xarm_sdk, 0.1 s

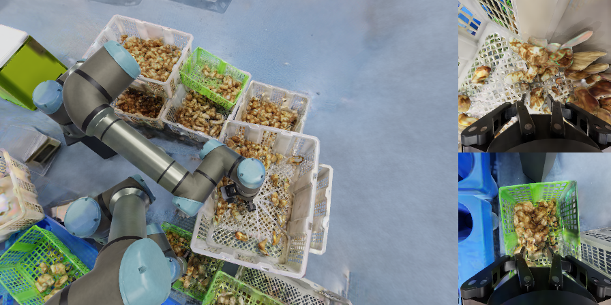R 154 -502 158, 0 0 -100, 84 54 0, 55. L 495 -400 361, 0 -1 -100, 20 98 0, 50. Camera 348 -548 1290, 18 34 -92, 89 -46 0
right.set_servo_cartesian([154.3, -502.5, 158.3, 180.0, 0.0, 122.9])
right.set_gripper_position(530)
left.set_servo_cartesian([494.5, -400.3, 360.8, -179.7, 0.2, 168.6])
left.set_gripper_position(489)

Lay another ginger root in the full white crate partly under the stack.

right.set_servo_cartesian([154.2, -502.2, 158.3, 180.0, -0.1, 122.9])
right.set_gripper_position(527)
left.set_servo_cartesian([494.4, -399.6, 351.4, -179.8, 0.1, 168.8])
left.set_gripper_position(446)
